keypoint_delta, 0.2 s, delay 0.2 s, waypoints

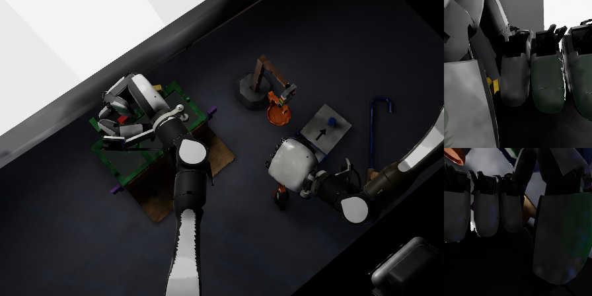R 168 1200 232, -10 99 0, 76 8 -64, 7, tips 30 89 67, 32 56 71, 19 75 5, 35 73 -7, 50 72 -24. L -241 1063 304, -66 75 -7, -16 -6 98, 0, tips 39 -91 63, 36 -65 64, 19 -76 8, 34 -74 -5, 46 -74 -24. Camera 1218, 0 97 22, 100 0 0

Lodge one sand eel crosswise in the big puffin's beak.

R491466507515503484503499493t500500500i500500500 L500500500499500500499500500t500500500
